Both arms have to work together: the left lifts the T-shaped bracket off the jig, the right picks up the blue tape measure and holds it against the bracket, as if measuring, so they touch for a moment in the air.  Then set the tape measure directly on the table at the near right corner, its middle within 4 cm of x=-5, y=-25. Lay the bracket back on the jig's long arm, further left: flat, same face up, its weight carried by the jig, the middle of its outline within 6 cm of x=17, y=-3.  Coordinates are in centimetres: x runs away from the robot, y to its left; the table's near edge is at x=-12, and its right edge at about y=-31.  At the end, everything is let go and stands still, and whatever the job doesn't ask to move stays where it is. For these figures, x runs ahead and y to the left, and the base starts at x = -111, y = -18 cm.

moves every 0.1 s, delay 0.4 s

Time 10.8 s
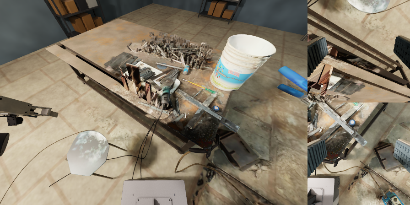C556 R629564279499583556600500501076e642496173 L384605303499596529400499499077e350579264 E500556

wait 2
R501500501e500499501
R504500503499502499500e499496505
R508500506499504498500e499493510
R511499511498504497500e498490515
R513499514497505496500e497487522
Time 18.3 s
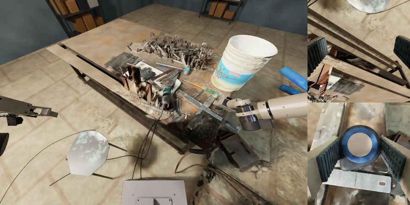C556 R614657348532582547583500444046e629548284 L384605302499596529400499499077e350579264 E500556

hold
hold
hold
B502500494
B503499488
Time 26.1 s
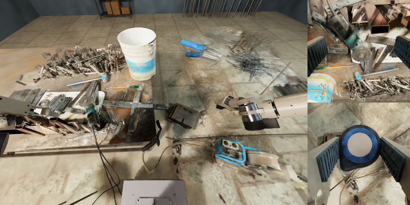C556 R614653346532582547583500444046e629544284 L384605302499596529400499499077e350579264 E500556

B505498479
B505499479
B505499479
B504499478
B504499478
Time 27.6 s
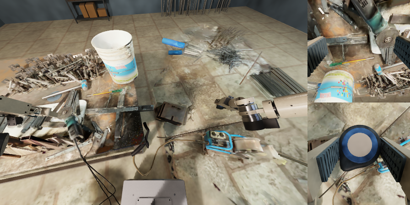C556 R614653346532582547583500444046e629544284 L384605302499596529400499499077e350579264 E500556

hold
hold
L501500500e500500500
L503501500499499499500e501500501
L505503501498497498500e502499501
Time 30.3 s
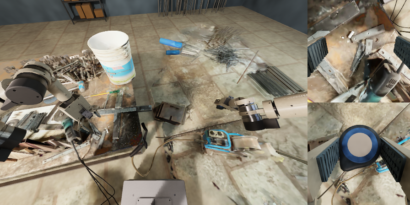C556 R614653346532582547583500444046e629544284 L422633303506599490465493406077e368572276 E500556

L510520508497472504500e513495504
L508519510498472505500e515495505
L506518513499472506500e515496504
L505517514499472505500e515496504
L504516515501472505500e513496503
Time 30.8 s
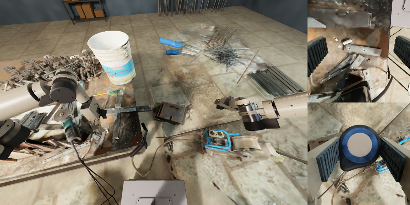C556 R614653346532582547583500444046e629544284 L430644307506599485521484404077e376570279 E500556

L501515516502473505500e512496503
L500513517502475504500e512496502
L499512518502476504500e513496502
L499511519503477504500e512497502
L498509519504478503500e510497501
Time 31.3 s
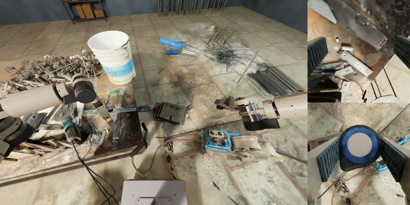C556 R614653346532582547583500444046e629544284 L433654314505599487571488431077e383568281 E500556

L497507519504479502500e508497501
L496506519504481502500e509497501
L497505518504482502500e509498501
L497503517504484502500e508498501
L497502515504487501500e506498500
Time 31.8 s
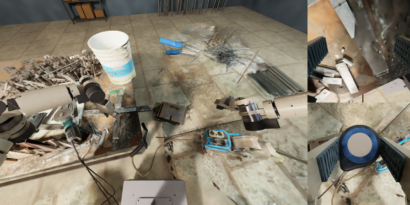C556 R614653346532582547583500444046e629544284 L432660325503600495595496470077e390566282 E500556

L497502513504488501500e504498500
L497501511503490501500e504498500
L498500509502493500500e503498500
L499500507502495500500e501499500
L499500504502497500500e500499500
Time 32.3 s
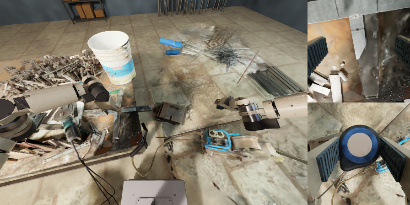C556 R614653346532582547583500444046e629544284 L431663334500600503600500501077e394565282 E500556

Le499499500
hold
hold
hold
hold
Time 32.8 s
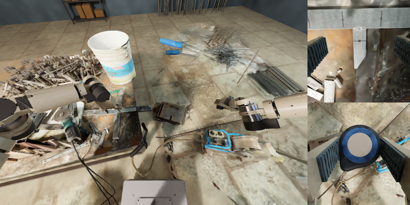C556 R614653346532582547583500444046e629544284 L430663338499600507599500511077e395565283 E500556

L500505500500500500465
L500511499500499500465
L501513497500499500474
L501513497500500500493
L500508499
L500503500
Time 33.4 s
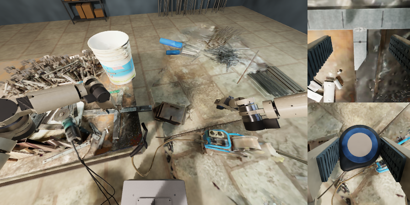C556 R614653346532582547583500444046e629544284 L430665338499600507599500512058e396565282 E500556

L500502500
L500501500500500500460
L500500500500500500460
L500500500500500500471
L500500500500500500480
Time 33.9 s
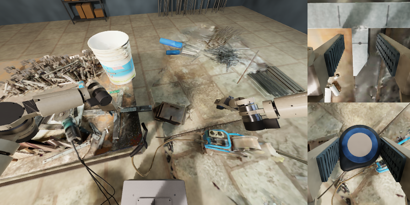C556 R614653346532582547583500444046e629544284 L430669337499600507599500512041e397568282 E500556

L500500500500500500480
L500500500500500500480
L500494499
L500488498
L501486499
L501486499
L500490500
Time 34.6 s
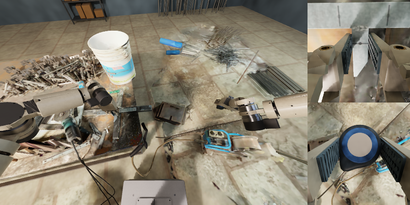C556 R614653346532582547583500444046e629544284 L430669337499600507599500512020e396568282 E500556

L501491498500502500490
L502488496
L502487496500502500490
L502488496
L502489494500502500490
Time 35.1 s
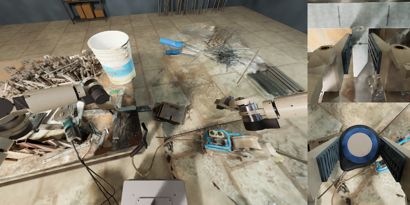C556 R614653346532582547583500444046e629544284 L430663336499600507599500512020e393563283 E500556

L503490492500503500490
L503490492500503500490
L503490492
L502493494500501500490
L502496496
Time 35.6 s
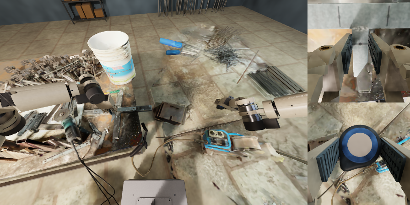C556 R614653346532582547583500444046e629544284 L432657332500600506600500507020e390559283 E500556

L502497496501501500490
L501498496
L501498497
L501498498500501500490
L501498498
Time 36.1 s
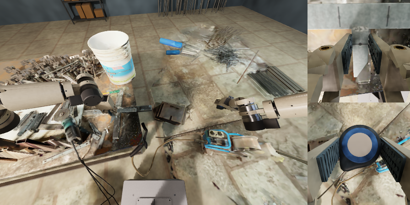C556 R614653346532582547583500444046e629544284 L433653329500600506600500504020e388556283 E500556

L501498498
L501498498
L501498498
L501498498
L500498499
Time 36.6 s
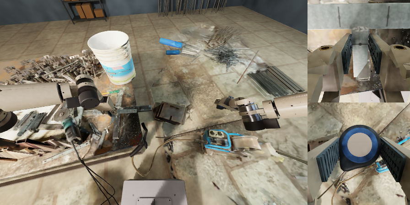C556 R614653346532582547583500444046e629544284 L434653327500600507600500503020e386555283 E500556

L500499499500501500490
L501499498
L501498498
L501498499
L501499499
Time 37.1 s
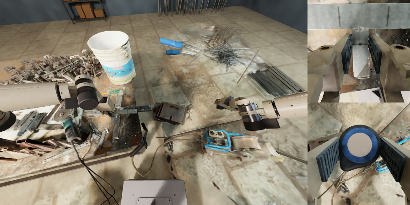C556 R614653346532582547583500444046e629544284 L434652326500600507600500502020e386554283 E500556

L501499498
L500498498
hold
hold
hold
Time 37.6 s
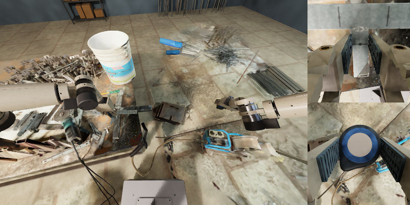C556 R614653346532582547583500444046e629544284 L434651325500600507600500502020e386554283 E500556

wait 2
R496500502500499501490e499500500
R486501509501496501490e494501502
R472502519503491502490e487503505
R457504525504486503490e481504506
R444504528504482504490e476506507
R431503528504478504490e471506507
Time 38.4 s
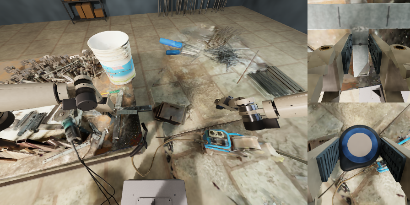C556 R612653347530582548584501445046e628545284 L434651324500600507600500502020e385554283 E500556

R420502524505475503490e466507506
R410500518505473503490e463508505
R404499509504470503490e461508503
R401499498503468502490e460507501
R402498487502467500490e458507498
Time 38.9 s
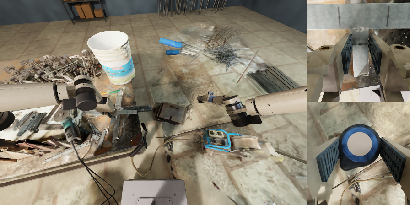C556 R581655361505579561597510478046e616547287 L434651324500600507600500502020e385554283 E500556

R405497476502467498490e458506496
R412497468502468497490e459505493
R422498461502468496490e461504491
R434498459502471495490e465504490
R445498459501474494490e467503489
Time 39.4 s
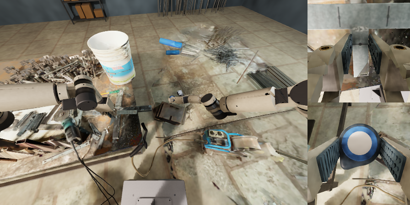C556 R526654360465576555591514539046e594551287 L434651325500600507600500502020e385554283 E500556

R456498461501477494490e472502489
R466498467502481495490e477502489
R475498473502485495490e481501491
R484498481501490496490e486501493
R491499490500494498490e492501496
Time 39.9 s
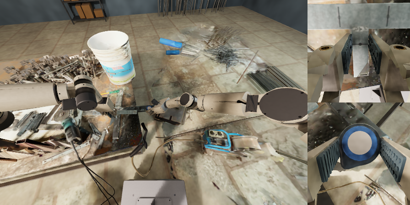C556 R488654338447579531556505582046e574553282 L434651325500600507600500502020e385554283 E500556

R497500496e497501498
hold
hold
hold
hold
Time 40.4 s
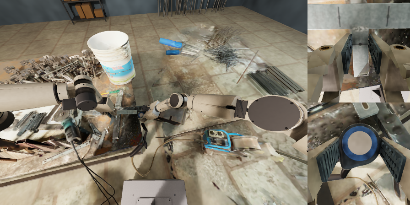C556 R478653327447582521538501593046e566554278 L434651325500600507600500502020e385554283 E500556

R498499501
R497499502
R497500501
R497500501
R497500501
R497500501
R497500501
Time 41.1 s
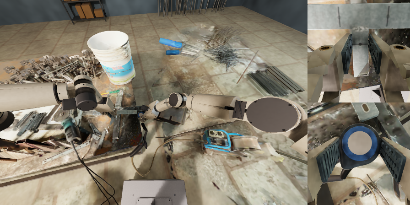C556 R478653327447582521537500593046e565555278 L434651325500600507600500502020e385554283 E500556

R498500500
R498500500
R498500501
R498500501
R498500501
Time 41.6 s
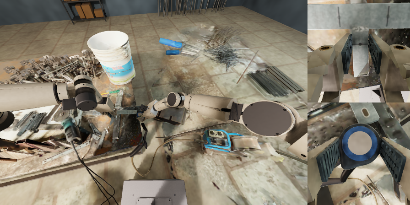C556 R476653328447582521537500593046e563556277 L434651325500600507600500502020e385554283 E500556

R498500501
hold
R498500500
R498500500
R498500500
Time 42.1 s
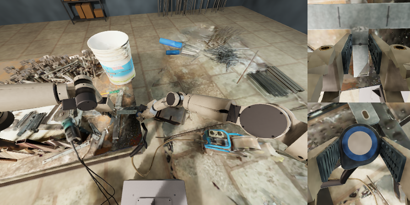C556 R475653328447582521537500593046e562558276 L434651325500600507600500502020e385554283 E500556

R498499500
hold
hold
hold
hold
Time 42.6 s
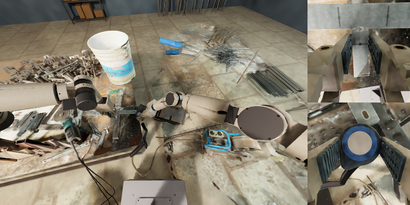C556 R475653328447582521537500593046e562559275 L434651325499600507600501503020e385554283 E500556

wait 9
R497501495 L497501502
R495503489 L492503505
R496504487500501500490 L489504506
R497504488 L489504505
R496503488 L489503505
R496503488500501500490 L489503506
R496504488 L489504506500499500490
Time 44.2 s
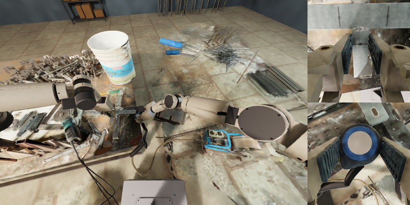C556 R473654325447582521538500593046e561558275 L432652326500600507600500502020e384554283 E500556

R497502492 L493502503
R497503492 L493502503
R497505489500501500490 L490504505500499500490
R497505488 L489505505
R496505488500501500490 L489504505
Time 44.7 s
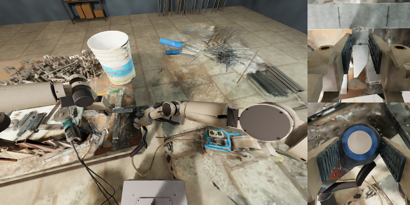C556 R471656319448582522539500592046e560555274 L426654329500600507600500503020e381556282 E500556

R496505488 L489504506500499500490
R496504489 L490504505
R496505490500501500490 L489505505500499500490
R497507489 L489505506
R497507489500501500490 L489505505500498500490
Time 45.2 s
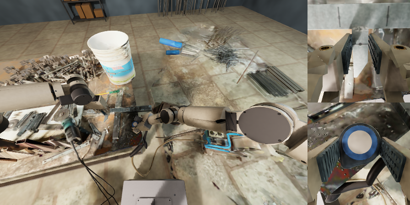C556 R469659313448582523540500591046e558555273 L420656331500600507600500504020e379557282 E500556

R496507489 L489506505
R497506491500501500490 L491505504
R498507492 L491505504500499500490
R497509491 L490506505
R497510491 L490507505500498500490
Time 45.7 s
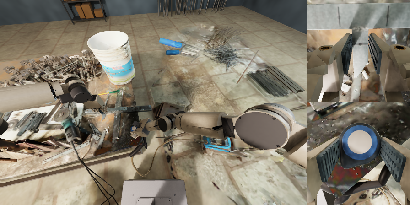C556 R467662307448582524542500591046e556555271 L414659334499600507600500506020e377559281 E500556

R497508493 L492506504
R498509495 L493506503
R498512496 L493508503
R498513496 L493508503
R499509498 L495510503
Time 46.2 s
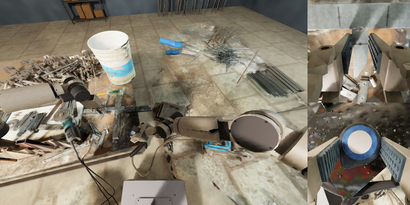C556 R466667303448582524542500591045e555560270 L409662337499600507600500508020e377562281 E500556

R499505499 L496512502
R499503499 L498509500
R500502500 L500506500
R500501500500500500522 L500503500
R500500499500500500522 L500502500
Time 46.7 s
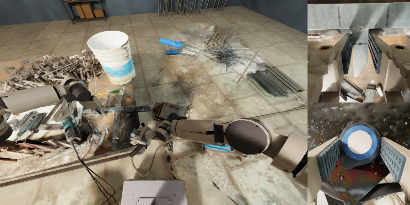C556 R466672301448582524542500591045e555566270 L406667339499600507600500509020e378565281 E500556

R500500499500500500519 L500501500500500500524
R500500500500500500505 L500500500500500500524
L500500500500500500520
hold
hold
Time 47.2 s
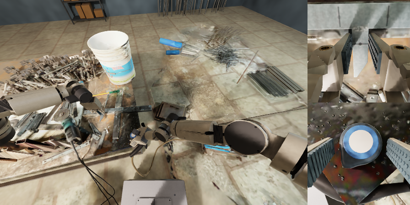C556 R466673301448582524542500591064e555567269 L406669339499600507600500509022e379567280 E500556

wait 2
R500494500 L500494500500500500510
R500488500 L500488500500500500510
R500486501 L500486501500499500507
R500486501 L500485501
R500488501 L500487500
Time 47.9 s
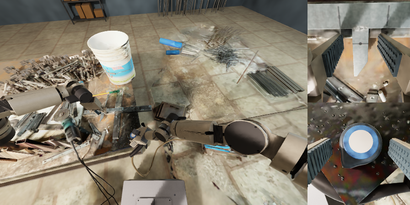C556 R466673301448582524543500591066e555566270 L406669339499600507600500508045e378567280 E500556

R502488499 L500489499500500500509
R505488497 L500488497500500500509
R506488498 L500487496500500500506
R505488498 L500487496
R505488497 L500487497
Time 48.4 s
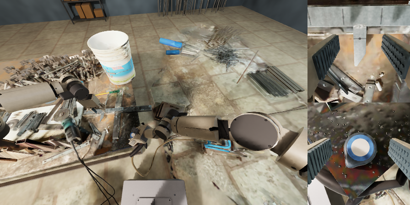C556 R466666301448582524542500591066e556559271 L406662338499600506600500509054e376562281 E500556

R506488497 L500487497
R504492499 L500491498
R501497500 L499497500
hold
hold
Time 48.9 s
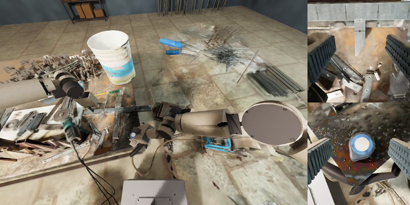C556 R469659299448582524542500591066e556550272 L406655336499600506600500509061e373558280 E500556

hold
hold
hold
hold
hold
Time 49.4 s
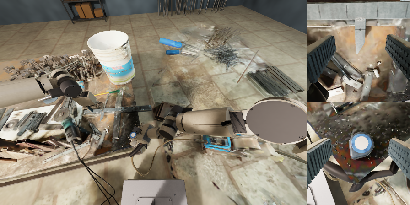C556 R469658298448582524542500591066e557548272 L406654336499600506600500509061e372557280 E500556

hold
hold
hold
hold
hold
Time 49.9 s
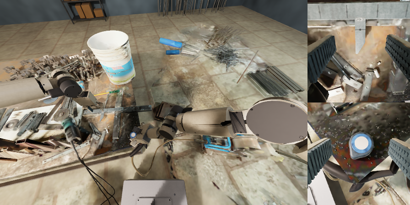C556 R469658298448582524543500591066e557548272 L406654336499600506600500509061e372557280 E500556

hold
hold
hold
hold
hold
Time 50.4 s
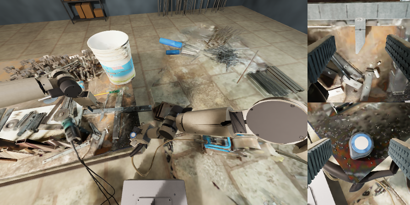C556 R469658298448582524543500591066e557548272 L406654336499600506600500509061e372557280 E500556

done
